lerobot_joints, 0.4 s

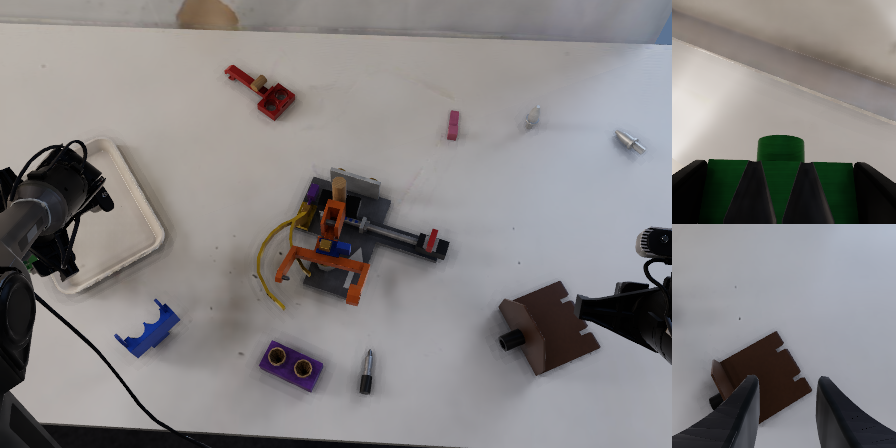R joints -10 50 -46 -1 56 0, 227 -315 243, 58 -7 -81, -10 -100 2, 30. L joints 2 107 -62 44 57 21, 316 458 93, -5 62 -78, -70 -58 -41, 78. Camera -1 -14 873, 43 4 -90, 6 -100 -2
{"right_j1.pos": -9.8, "right_j2.pos": 50.4, "right_j3.pos": -46.2, "right_j4.pos": -0.9, "right_j5.pos": 55.6, "right_j6.pos": 0.0, "right_grip.pos": 30, "left_j1.pos": 2.4, "left_j2.pos": 106.5, "left_j3.pos": -62.0, "left_j4.pos": 44.2, "left_j5.pos": 57.2, "left_j6.pos": 21.0, "left_grip.pos": 78}

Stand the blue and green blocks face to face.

{"right_j1.pos": -10.4, "right_j2.pos": 49.2, "right_j3.pos": -46.0, "right_j4.pos": -0.7, "right_j5.pos": 55.2, "right_j6.pos": 0.0, "right_grip.pos": 30, "left_j1.pos": 5.7, "left_j2.pos": 106.0, "left_j3.pos": -53.8, "left_j4.pos": 44.8, "left_j5.pos": 60.0, "left_j6.pos": 29.0, "left_grip.pos": 37}
